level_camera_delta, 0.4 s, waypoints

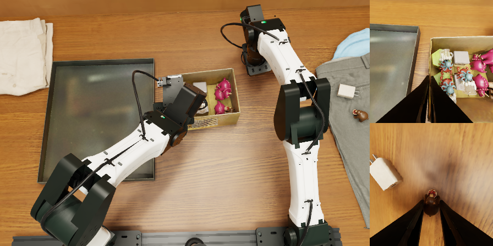R 218 882 510, 16 97 16, 20 13 -97, 30. L -40 808 352, -6 76 65, 100 1 9, 5. Camera 898, -1 94 34, 100 1 0

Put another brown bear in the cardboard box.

R485385468503465500470 L500500500500500500495
